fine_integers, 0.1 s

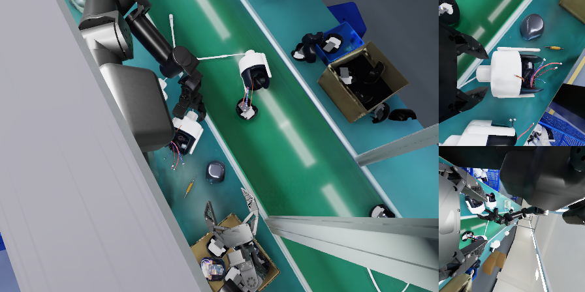R 210 -160 433, -6 99 -12, 97 9 23, 103. L 171 230 78, -13 -17 -98, -77 63 0, 80. Camera 183 -213 1206, 6 23 -97, 97 -26 0
21040,-16010,43300,-11157,-15034,-12675,10300,17090,22959,7828,12624,-26635,1403,8001

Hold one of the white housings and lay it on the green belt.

21035,-16007,43307,-11150,-15023,-12683,10222,16529,22521,6607,12562,-26610,1395,8024
